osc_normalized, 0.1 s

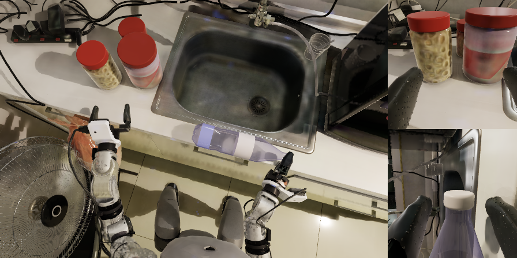R 294 -235 42, 85 -49 -21, -22 4 -98, 50. L 387 295 137, 99 12 -7, 12 -99 0, 78. Camera 149 40 786, 29 2 -96, 8 -100 0

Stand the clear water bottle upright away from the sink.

[0.016, -0.010, -0.005, 0.000, 0.000, 0.000, -0.26, 0.000, 0.000, 0.000, 0.000, 0.000, 0.000, -1.00]
